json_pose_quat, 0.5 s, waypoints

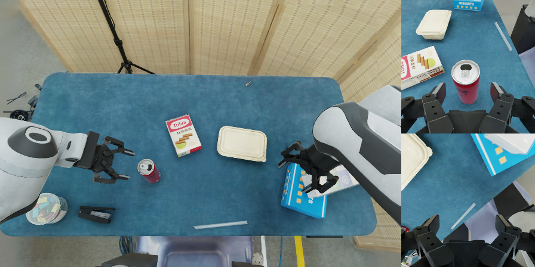R 366 -255 224, -29 29 -91, -72 -70 1, 83. L 370 248 174, 3 -72 -69, -100 -1 -3, 65. Camera 209 17 840, 40 1 -92, 9 -100 2
{"right": {"position": [0.366, -0.255, 0.224], "rotation": [0.077, -0.901, 0.381, 0.195], "gripper": 0.083}, "left": {"position": [0.370, 0.248, 0.174], "rotation": [0.266, 0.649, -0.653, 0.287], "gripper": 0.065}}

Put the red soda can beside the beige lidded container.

{"right": {"position": [0.354, -0.274, 0.230], "rotation": [0.082, -0.905, 0.364, 0.203]}, "left": {"position": [0.375, 0.234, 0.181], "rotation": [0.285, 0.648, -0.645, 0.289], "gripper": 0.064}}
